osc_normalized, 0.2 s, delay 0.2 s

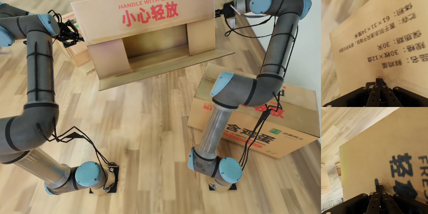R 731 -261 579, 25 88 -40, -78 43 47, 0. L 534 345 597, 15 -84 -52, 34 -45 83, 0. Camera -182 -19 1060, 56 1 -83, -2 -100 -2

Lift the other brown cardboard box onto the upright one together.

[-0.087, -0.145, 0.063, 0.043, 0.075, -0.089, 1.00, 0.023, -0.114, 0.065, -0.003, 0.067, 0.018, 1.00]
